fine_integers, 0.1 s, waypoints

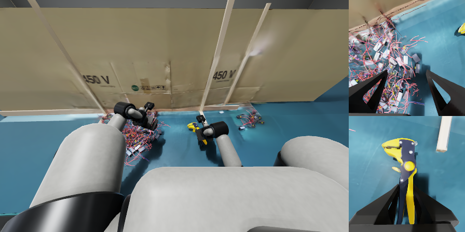R 450 -111 42, 47 12 -87, 27 -96 1, 31. L 471 208 123, 44 -17 -88, -37 -93 -1, 89. Base. Camera 64 58 611, 70 0 -71, 0 -100 0
44982,-11062,4206,-29566,-4146,-7754,3053,47139,20836,12259,29161,-5646,7285,8909,0,0,0

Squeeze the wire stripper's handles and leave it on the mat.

43543,-15580,4076,-29051,-4286,-7994,1928,47220,20893,12318,29257,-5577,7210,8909,-1,-3,-6
